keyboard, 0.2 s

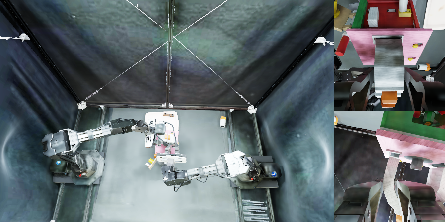R 60 1048 326, 17 31 93, -97 23 10, 16. L -8 1035 344, 64 77 -5, 8 -1 100, 44. Camera 1254, 2 90 44, 100 -2 0

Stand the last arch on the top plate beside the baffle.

R> x16 L> r1 x44
